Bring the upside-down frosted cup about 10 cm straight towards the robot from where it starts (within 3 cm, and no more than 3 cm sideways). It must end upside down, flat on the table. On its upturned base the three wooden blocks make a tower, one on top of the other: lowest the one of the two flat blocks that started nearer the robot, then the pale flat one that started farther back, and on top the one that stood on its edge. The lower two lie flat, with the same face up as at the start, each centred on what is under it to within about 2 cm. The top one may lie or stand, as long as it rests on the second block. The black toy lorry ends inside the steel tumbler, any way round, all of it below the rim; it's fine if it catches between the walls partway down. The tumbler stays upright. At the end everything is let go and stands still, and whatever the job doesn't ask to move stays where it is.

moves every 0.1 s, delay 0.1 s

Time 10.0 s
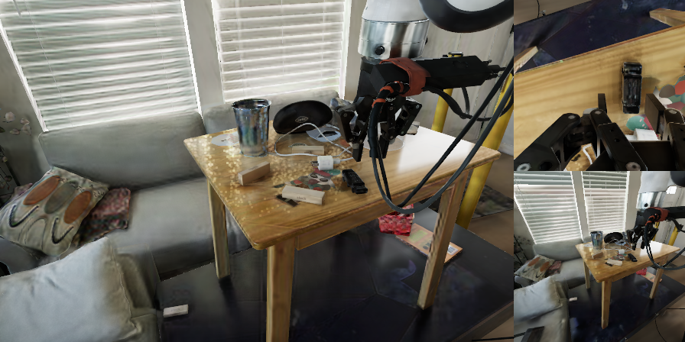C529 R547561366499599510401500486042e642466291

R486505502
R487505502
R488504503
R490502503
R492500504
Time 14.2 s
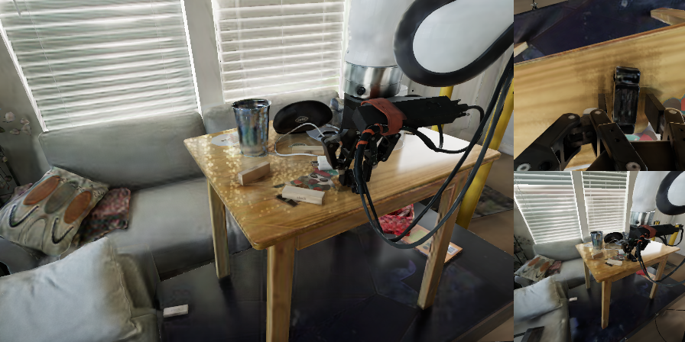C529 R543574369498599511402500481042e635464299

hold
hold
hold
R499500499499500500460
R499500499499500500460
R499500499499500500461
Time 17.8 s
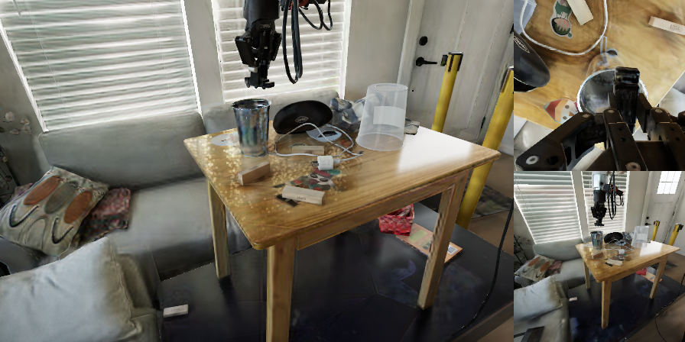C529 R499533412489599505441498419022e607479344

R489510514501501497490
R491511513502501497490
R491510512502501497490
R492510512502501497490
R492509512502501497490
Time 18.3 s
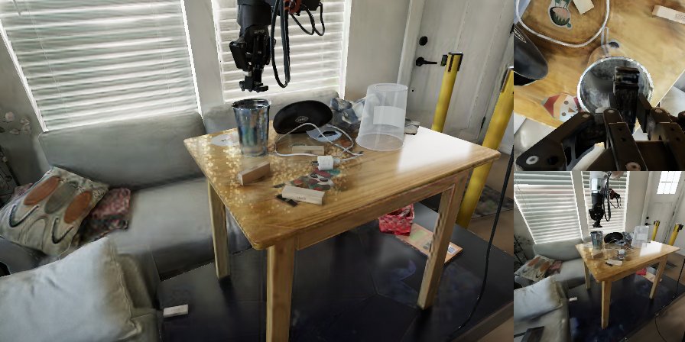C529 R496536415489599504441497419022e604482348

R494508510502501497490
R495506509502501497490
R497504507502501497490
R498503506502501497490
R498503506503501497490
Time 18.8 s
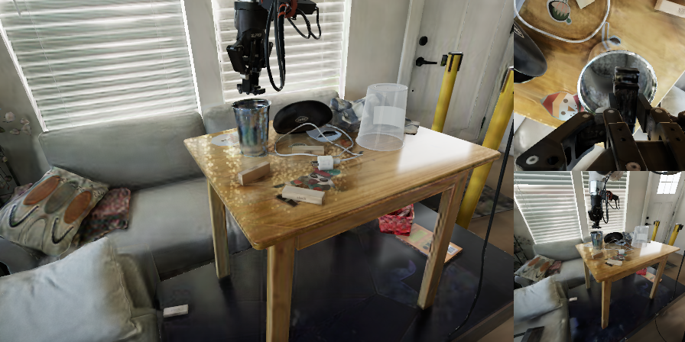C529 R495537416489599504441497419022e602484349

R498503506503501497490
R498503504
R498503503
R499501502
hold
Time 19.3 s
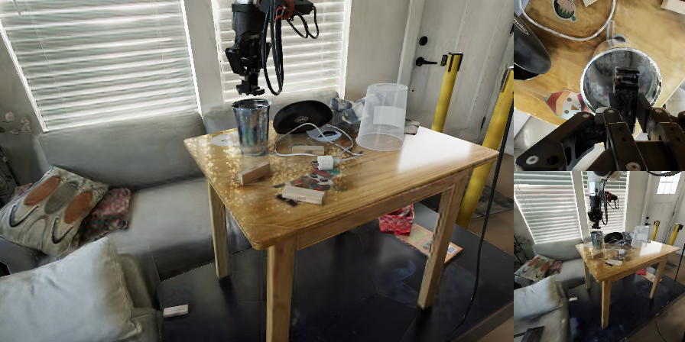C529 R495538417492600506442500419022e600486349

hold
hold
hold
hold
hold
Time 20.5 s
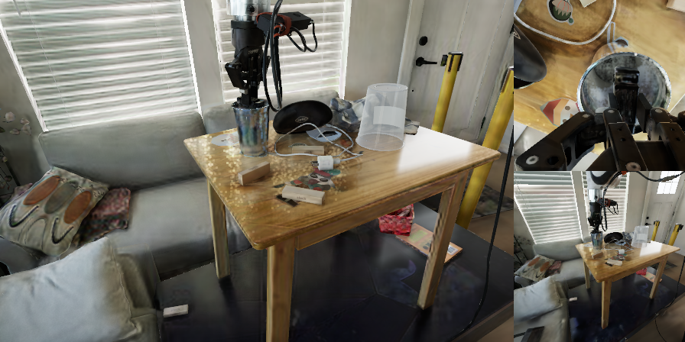C529 R494545417494600505441501419022e600486350

R501515501
R501514501
R502514501
R502513501
R502512501
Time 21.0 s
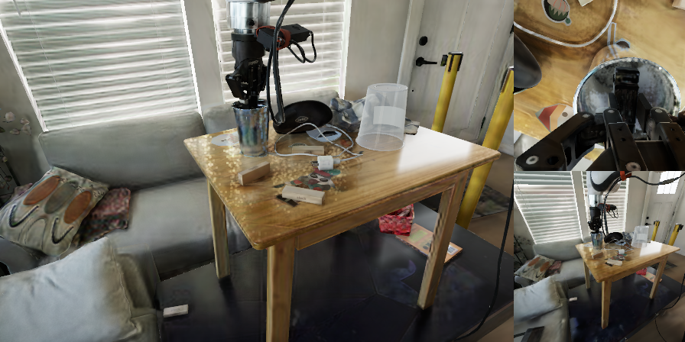C529 R494551417494600506441501419022e600486350

R502512501
R502510501
R503508501
R503505501
R503503501
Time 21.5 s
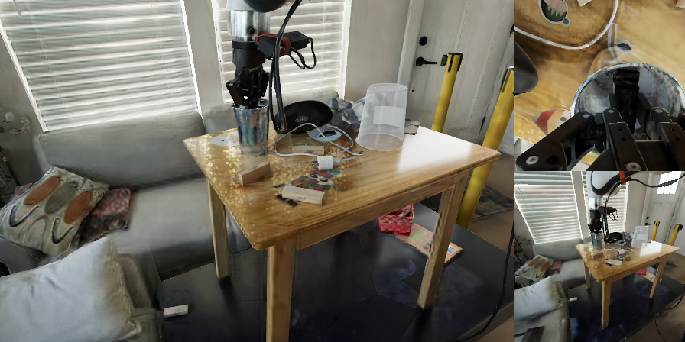C529 R494555417494600506441501419022e600486350

R502502501
R502502501
R503501500
R503500499
R503498498
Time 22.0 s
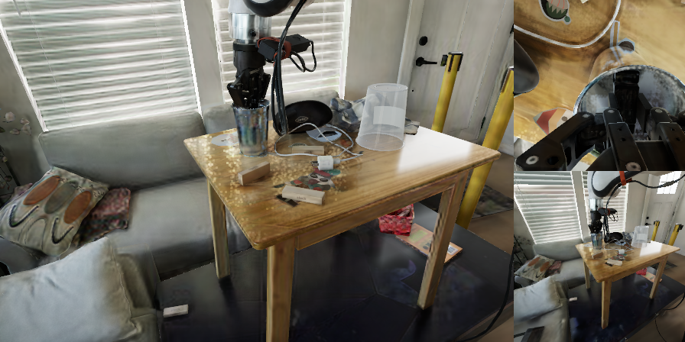C529 R494556418493600506441501420022e600486350

R502498497
R500498497
R499500497
R498500498
R498501499
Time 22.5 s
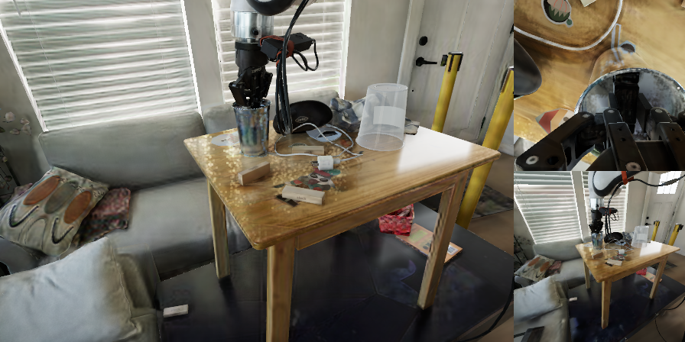C529 R495555418493599507441501419022e601485349

hold
hold
hold
hold
hold
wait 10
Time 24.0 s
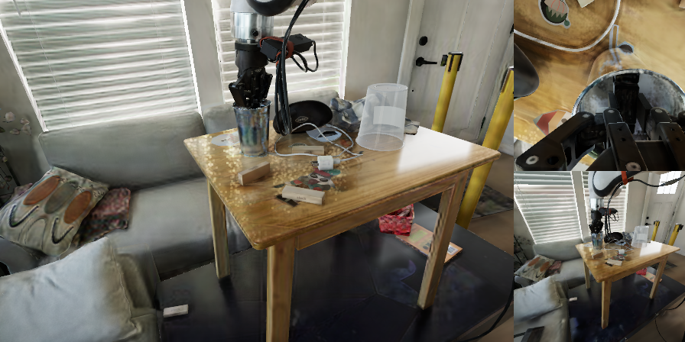C529 R495555417492600506441500420022e601485349

hold
hold
hold
hold
hold
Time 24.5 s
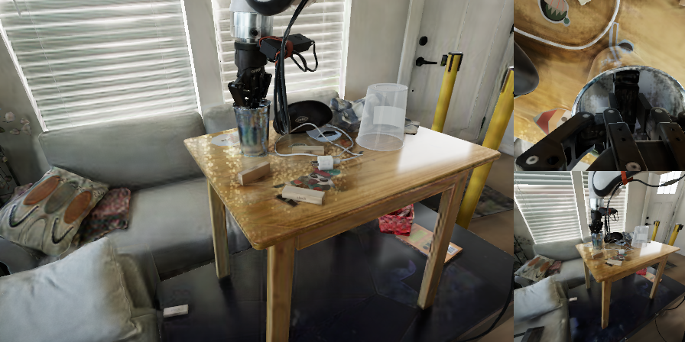C529 R494555418492599506441500420022e601485350

hold
R501500500500500500514
R501500500500500500508
R501500500500500500508
hold
R501477500
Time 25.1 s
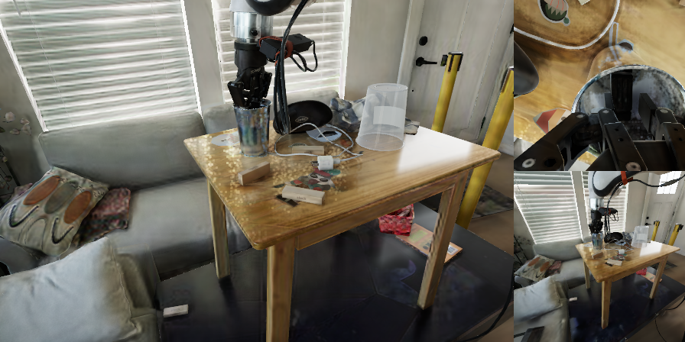C529 R494555418492599506441500420030e601485350

R501455500
R515452498
R527460496
R541475494
R551486493
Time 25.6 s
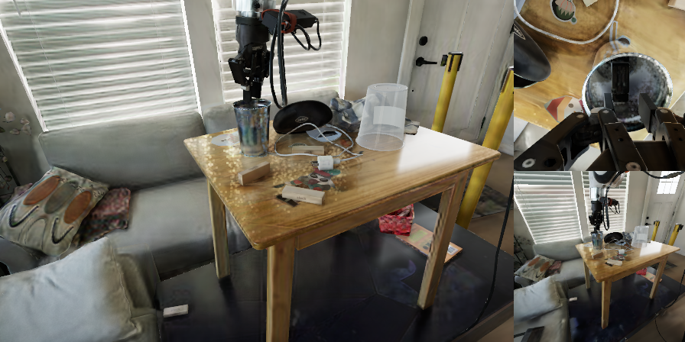C529 R496543418490599506440499420030e603483348

R558493492499501497500
R561496490500503497500
R561498490500505497500
R562498490500506497500
R561499490500506498500
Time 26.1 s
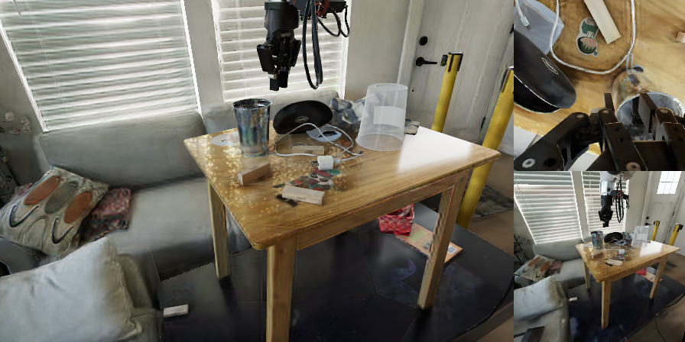C529 R513538417493600504438498422030e613475342

R561499491501507498500
R561499491501507498500
R561500491501507498500
R560500491501507499500
R560500491500507499500
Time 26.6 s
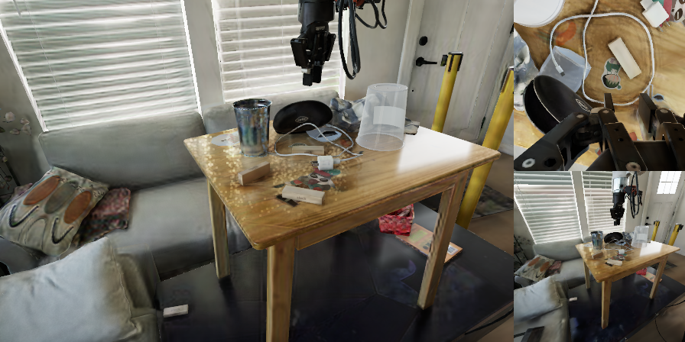C529 R530537415496600502432499427030e621469333

R560501491500507499500
R559501491500507499500
R559501490500507498500
R559501489499507498500
R560501488499507498500
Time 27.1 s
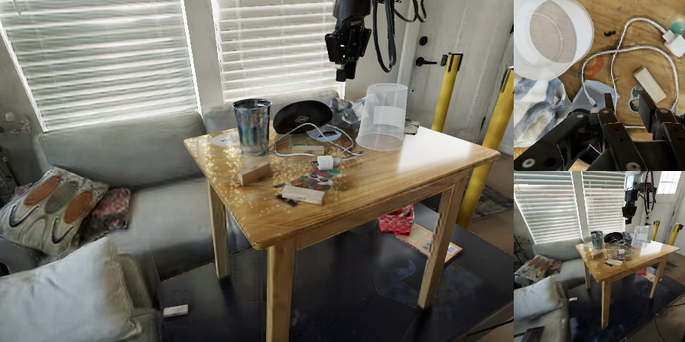C529 R550536414499600501425500434030e629465322

R560501487498506499500
R545502488499504499500
R541502489
R537503489
R537504489
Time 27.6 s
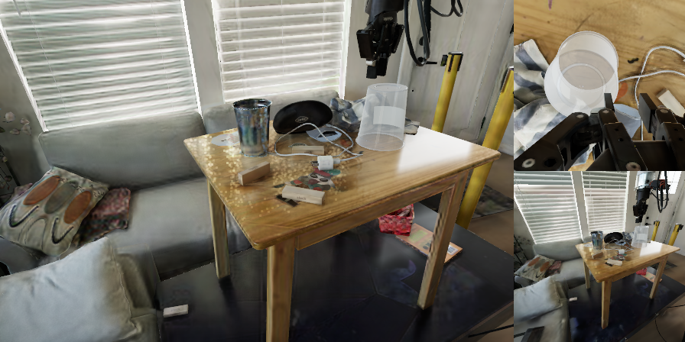C529 R566535413500600500422500438030e634464314

R530503491
R527503491
R524504492
R523505492
R522505493
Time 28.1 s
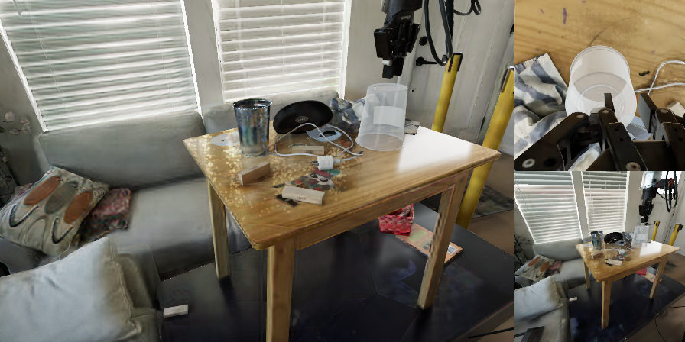C529 R573535412501600500422501438030e636463310

R520504494
R519504494
R518504494
R518504494
R515504495
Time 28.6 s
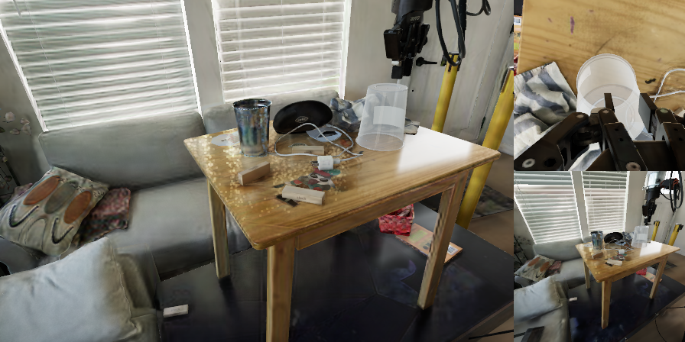C529 R578535411501600499422501438030e637463308

R512503495
R510503496
R508503496
R508503496
R508503497
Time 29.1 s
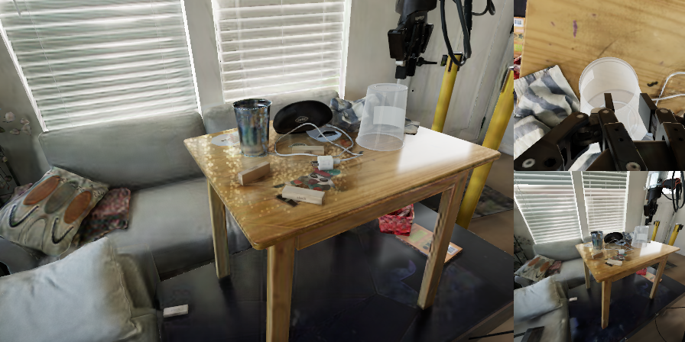C529 R579536410501600499422501438030e638463307

R507503497
R504502499
hold
hold
hold
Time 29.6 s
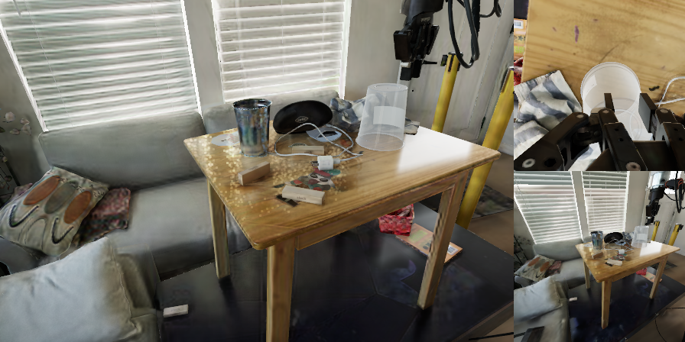C529 R582536409501600500421500438030e639464305

hold
hold
hold
R498511502500500500540
R498520503500500500540
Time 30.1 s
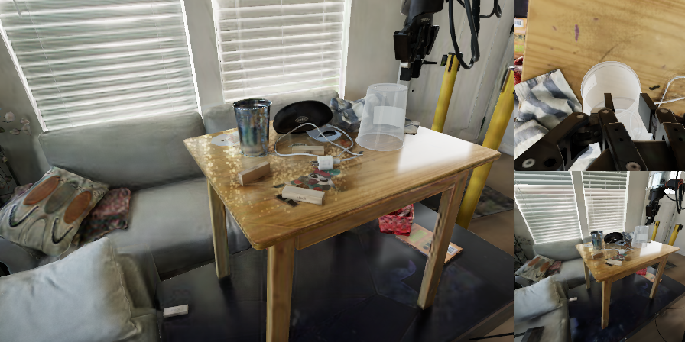C529 R581536410500600500421500438032e639464304

R498525503500500500540
R496524505499500500540
R494520507499500500535
R493516508499500500526
R493511506499500500517
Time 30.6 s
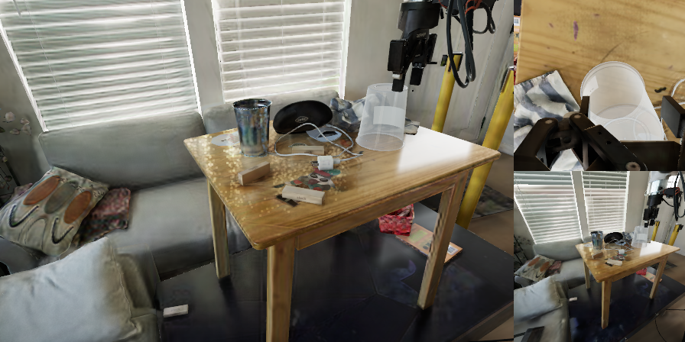C529 R581544411500600500421500438075e639463306

R493509505499500500507
R493508505
R493508506
R493509506
R492509506
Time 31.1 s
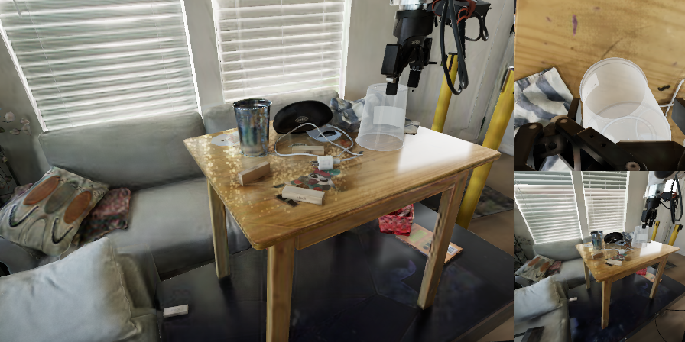C529 R580547413499600500421499439087e638463308

R493507504
R494505503
R494502502
R495501501
R495500501
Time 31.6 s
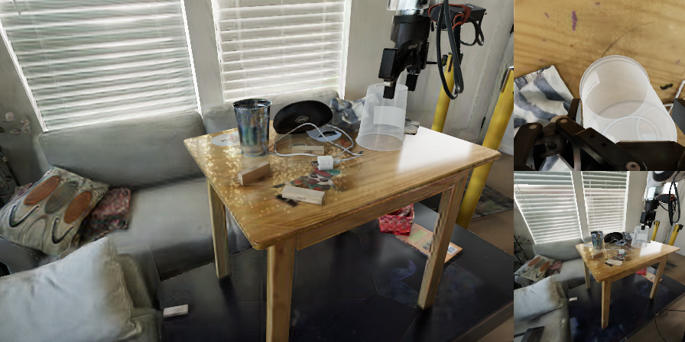C529 R579549414499600500421499438087e637463310

R495500501
R496500502
R497500502
R498499502
hold
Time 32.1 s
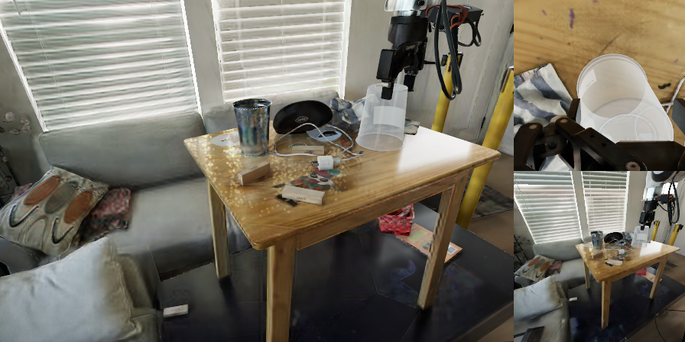C529 R578549414499600500422499438087e637463310

hold
hold
R502500499
R502500499
R503500499
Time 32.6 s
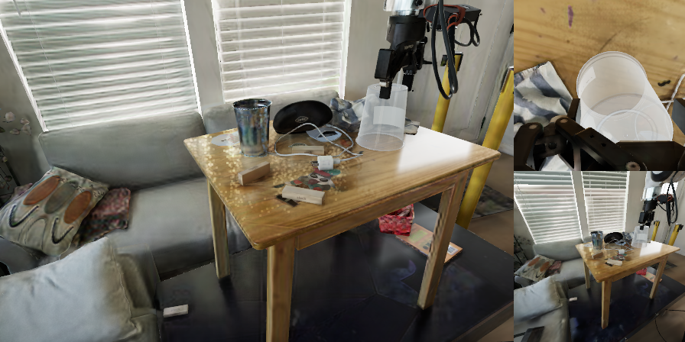C529 R578549414499600500421499438087e636463311

R503500499
R503500499
R503500499
R502500499
R502500499
R502500499
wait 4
R500499500501500500460
R500499499501500500460
R500499499500500500460
R500499499500500500460
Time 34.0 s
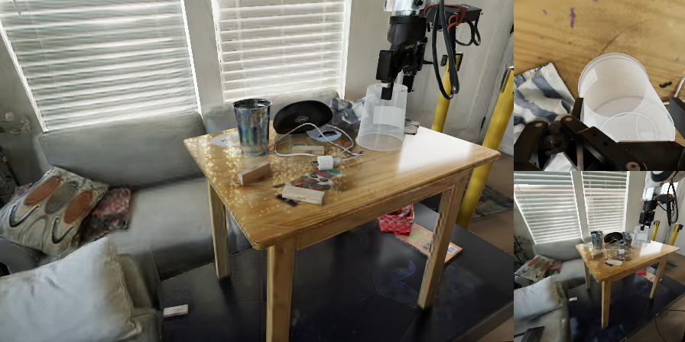C529 R578549414500600500421500438082e636463311

R501495498500500500460
R502490497500500500460
R509488488
R515487479
R519490472
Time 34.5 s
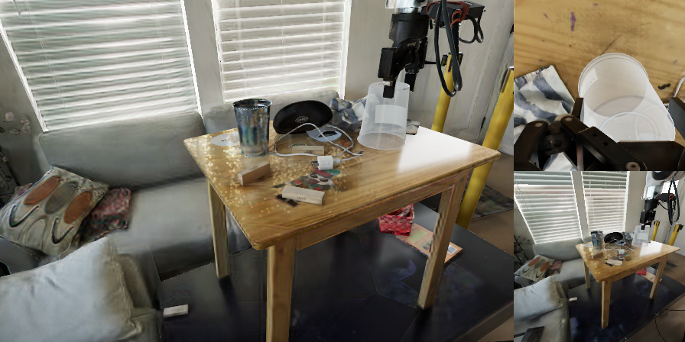C529 R579548413500600499421500439082e637463310

R522495466
R523499463
R522501464
R517502471
R514503475
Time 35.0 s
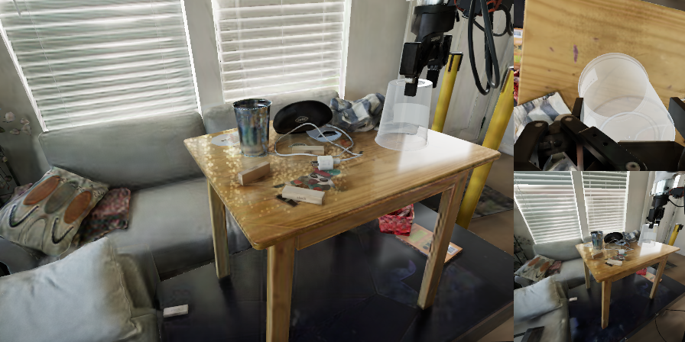C529 R586545404502600499420501440082e641464299

R511505479
R510506481
R508506483500498502490
R506505485500498502490
R503503488500498502490
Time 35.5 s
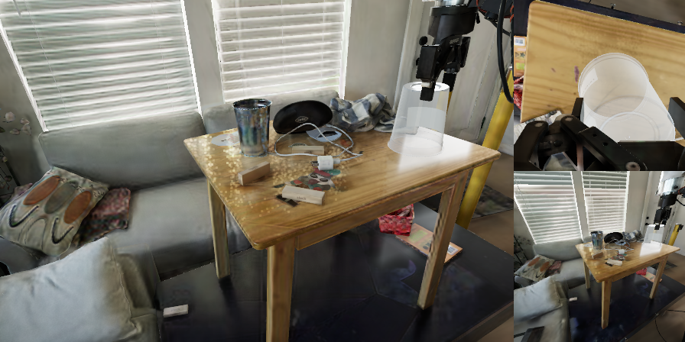C529 R591546397502600500420502440082e645466291

R502505491500498503490
R501508493500498503490
R500510495499498503490
R498510496500498503490
R496507498500498503490
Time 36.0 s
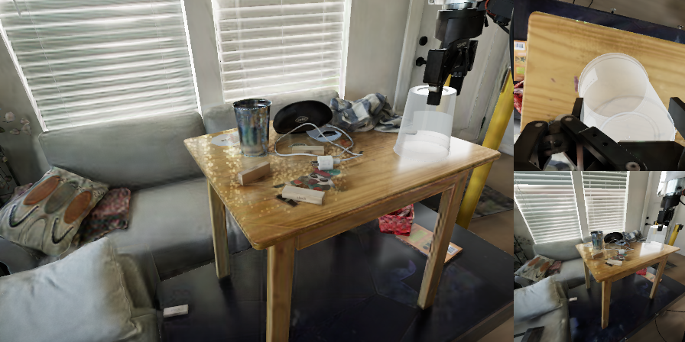C529 R593547394503600500420502440082e646466288

R495505500501497503490
R495503501501498503490
R495502501501498504490
R495502502501498504490
R495502502501498504490
R496502501501498503490
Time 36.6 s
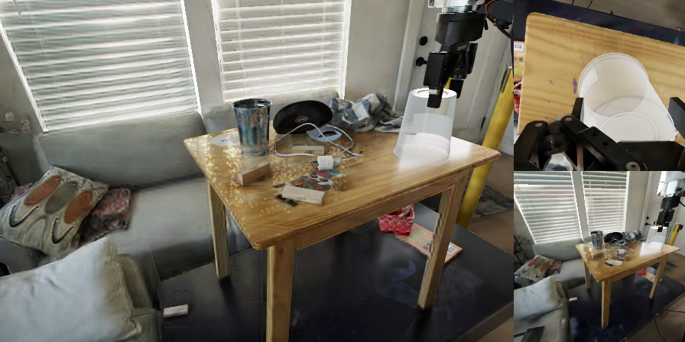C529 R593548393502600499420501440082e647467288

R498502500
hold
hold
hold
hold
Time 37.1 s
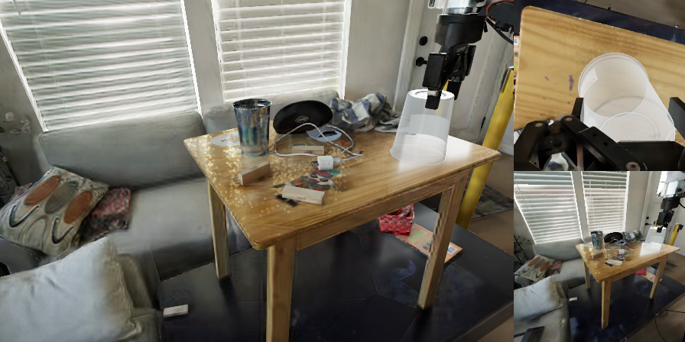C529 R592549393500600500421500438082e647467288

hold
hold
R501500501500500500514
R501500501500500500506
R501499501500500500506
hold
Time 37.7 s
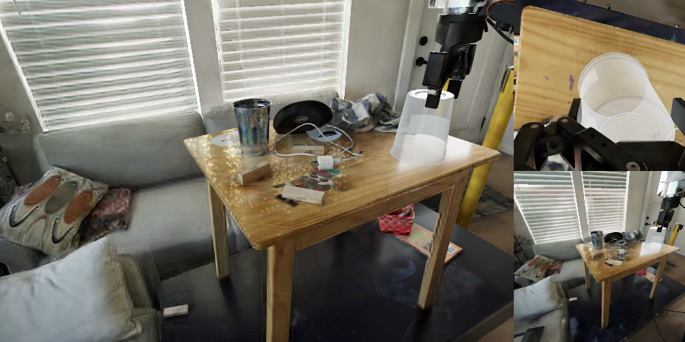C529 R592549393500600500421500438087e647467287

R503488497
R505477493
R497468489
R489463485
R475470481
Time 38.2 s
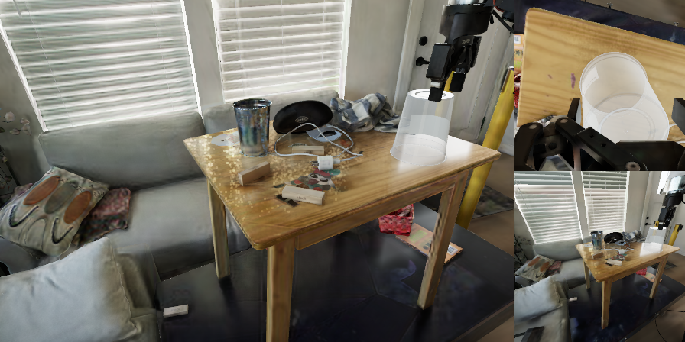C529 R592544393499600502421500438087e648467285

R464480478
R457491477498498497500
R455497477497496497500
R454502478497494497500
R454504480497493497500
